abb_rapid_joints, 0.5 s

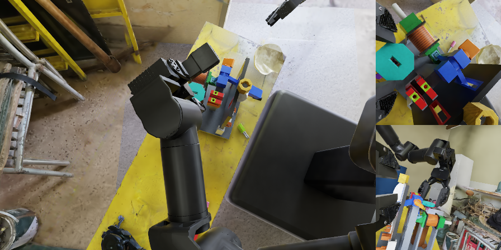R joints -87 -91 135 -109 -113 12 61, 287 -222 257, 32 95 -1, 27 -10 -96, 25. L joints -56 36 -64 -102 -9 26 -88, 405 49 188, -21 -32 -92, -84 55 0, 59. Camera 314 268 913, 9 -18 -98, -90 -44 0
T_ROB_R: MoveAbsJ [-87.5,-90.9,134.7,-108.6,-112.7,12.1,61.0], vmax, fine, tool0;
T_ROB_R: g_MoveTo 24.9;
T_ROB_L: MoveAbsJ [-56.2,35.6,-64.0,-102.2,-9.2,25.7,-88.2], vmax, fine, tool0;
T_ROB_L: g_MoveTo 59.5;

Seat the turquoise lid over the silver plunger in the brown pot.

T_ROB_R: g_MoveTo 26.2;
T_ROB_L: MoveAbsJ [-57.9,36.3,-66.4,-101.8,-7.4,25.3,-86.3], vmax, fine, tool0;
T_ROB_L: g_MoveTo 17.9;
